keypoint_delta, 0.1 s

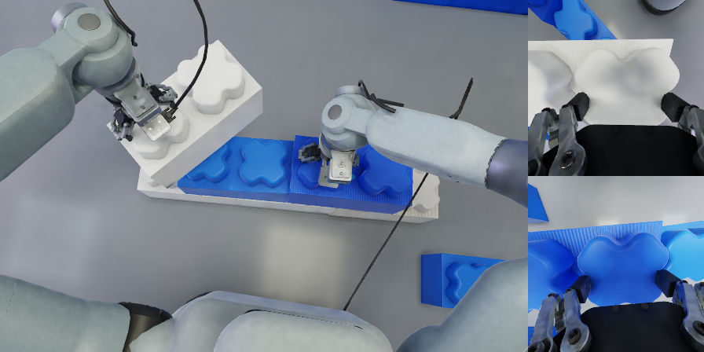R 148 957 235, 0 100 -1, -99 0 11, 91. L -224 780 274, 0 100 -1, -76 0 -65, 92. Camera 1336, 0 98 21, 100 0 0

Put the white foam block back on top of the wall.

R500499502484499503517500499 L500500500512500511487500489
